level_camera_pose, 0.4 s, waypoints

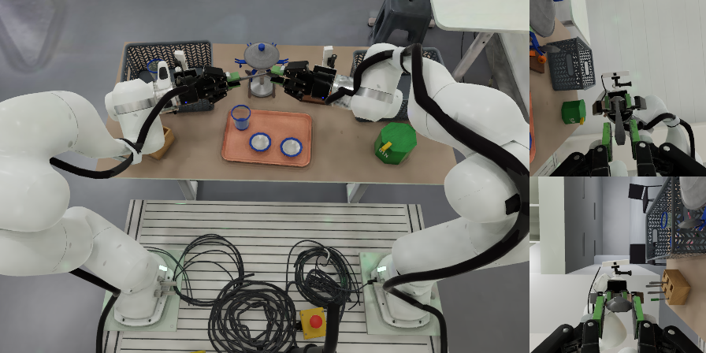R 35 778 710, -95 0 31, 0 100 -1, 28. L -77 776 691, 96 0 29, 0 -100 -1, 20. Camera 1047, 1 89 45, 100 -1 0
R509694428405500531500600499028 L481694423596500529500400499020

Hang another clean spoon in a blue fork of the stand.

R516698435402514514517595526000 L456700419582540540531409529026
